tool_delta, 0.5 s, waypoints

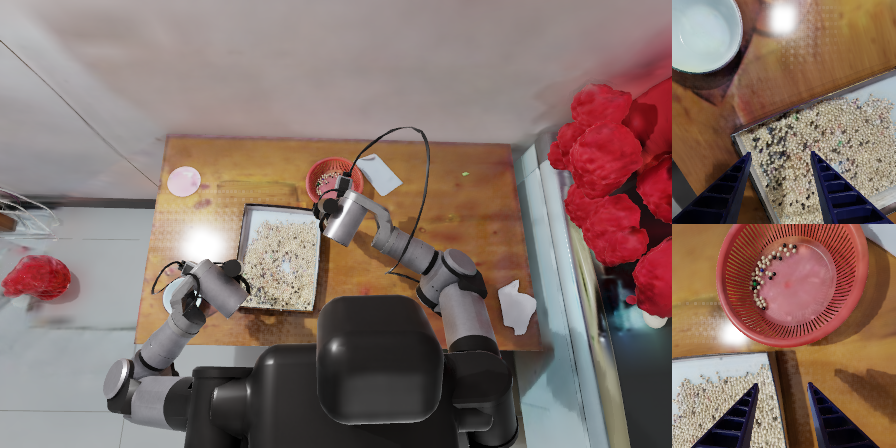R -4 1126 394, -14 90 42, 95 24 -19, 45. L -275 1100 187, -18 96 23, 39 -15 91, 56. Camera 1231, 1 95 31, 100 -1 0

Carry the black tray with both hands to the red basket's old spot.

R481474497502495480501 L468446507518488471492
